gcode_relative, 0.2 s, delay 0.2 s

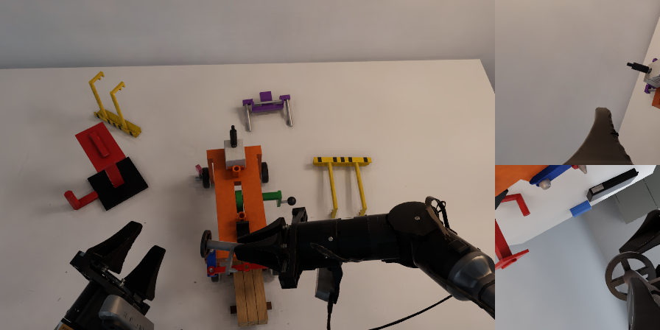R 251 21 223, 8 94 -34, -87 23 44, 12. L 261 160 234, 86 -50 1, -20 -37 -91, 55. Camera 15 26 813, 54 -2 -84, -3 -100 0

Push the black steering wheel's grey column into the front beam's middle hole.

T1 G91 G1 X0.0 Y-0.6 Z0.1 A0.0 B0.0 C0.0 S0.0
T2 G91 G1 X-6.9 Y-9.2 Z-1.4 A3.2 B-2.1 C-4.4 S55.2
